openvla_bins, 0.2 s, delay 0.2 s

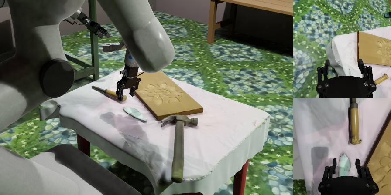R -72 -13 1273, -19 76 62, 72 -32 62, 47. L -184 -268 1530, 71 54 46, 47 12 -87, 69. Camera 657, 1 -88 -48

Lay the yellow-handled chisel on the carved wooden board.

117 121 142 130 124 130 177 128 128 128 128 128 128 255
